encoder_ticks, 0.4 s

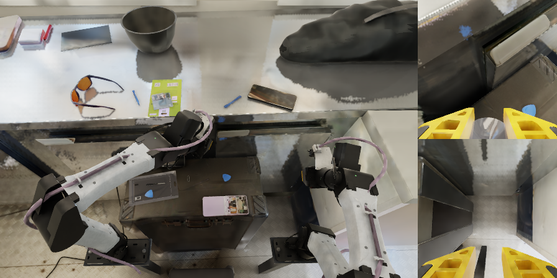R joints -16 49 41 -52 -9 -16, 214 -343 131, 50 2 -86, 4 -100 0, 20. L joints -45 85 69 -28 -6 -8, 314 26 204, 59 -43 -69, -57 -82 2, 23. Camera -126 15 859, 56 -1 -83, -1 -100 1
1863,2609,2510,1451,1947,1868,20,1539,3018,2835,1730,1983,1962,23

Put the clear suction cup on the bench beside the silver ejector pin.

1863,2609,2510,1451,1947,1868,20,1460,3021,2685,1839,1787,1774,19
